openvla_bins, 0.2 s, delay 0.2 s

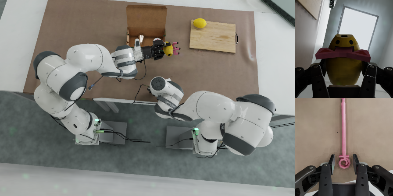R 70 -29 1218, 5 11 99, 92 37 -9, 40. L 130 -300 1096, 98 -21 6, -5 -49 -87, 59. Camera 1182, 1 -26 -97

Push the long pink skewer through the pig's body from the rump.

128 128 128 128 128 128 117 128 128 128 128 128 128 57
